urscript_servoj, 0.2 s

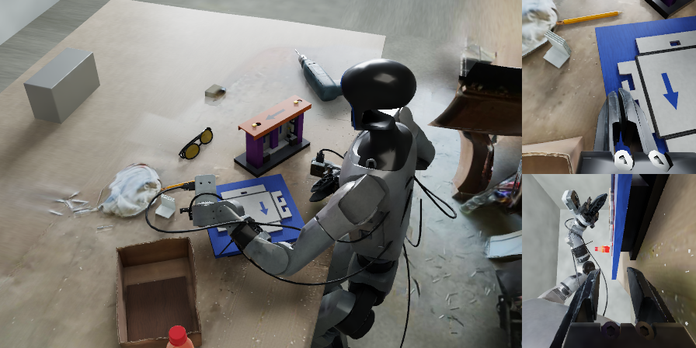R joints 20 -27 -4 -10 85 61 40, 148 -74 62, 46 89 0, 0 0 -100, 29. L joints -46 43 -16 6 -3 48 -70, 355 111 83, 31 -64 -70, -89 -46 2, 0. Camera -112 938 1047, 28 -70 -66, -93 -38 0
servoj([0.3519, -0.4739, -0.0660, -0.1713, 1.4761, 1.0646, 0.7059]) # right
rq_move(165) # right
servoj([-0.8011, 0.7479, -0.2764, 0.0976, -0.0599, 0.8416, -1.2179]) # left
rq_move(255) # left

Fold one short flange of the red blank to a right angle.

servoj([0.3568, -0.4748, -0.0653, -0.1713, 1.4812, 1.0671, 0.7044]) # right
rq_move(163) # right
servoj([-0.7788, 0.7328, -0.2857, 0.1453, -0.0512, 0.7851, -1.1949]) # left
